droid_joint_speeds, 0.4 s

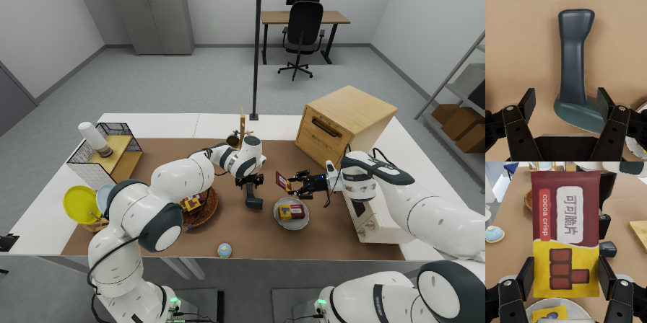R joints 12 -20 -14 -150 71 114 -124, 416 -187 208, 11 91 -40, 99 -12 0, 66. L joints -38 19 -4 -104 2 123 -45, 492 -4 81, -1 2 -100, 7 -100 -3, 73. Camera -81 17 964, 65 1 -76, 1 -100 -1

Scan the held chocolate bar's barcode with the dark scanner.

[0.00, 0.00, 0.00, 0.00, 0.00, 0.00, 0.00, 0.70, 0.00, 0.17, 0.00, -0.06, 0.02, 0.23, -0.01, 0.20]
